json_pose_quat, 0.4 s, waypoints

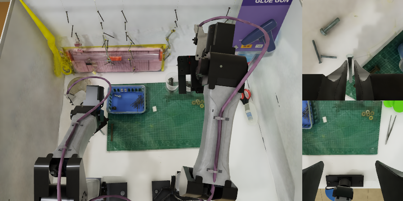R 275 -190 307, 45 0 -89, 0 -100 -1, 87. L 253 162 38, 28 28 -92, 64 -77 -4, 11. Camera -26 -32 920, 40 -3 -92, -5 -100 1
{"right": {"position": [0.275, -0.190, 0.307], "rotation": [0.002, -0.973, 0.002, -0.232], "gripper": 0.087}, "left": {"position": [0.253, 0.162, 0.038], "rotation": [0.084, -0.922, -0.330, -0.182], "gripper": 0.011}}

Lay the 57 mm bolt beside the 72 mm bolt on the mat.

{"right": {"position": [0.275, -0.190, 0.308]}, "left": {"position": [0.255, 0.069, 0.045], "rotation": [0.007, -0.980, -0.015, -0.196], "gripper": 0.000}}
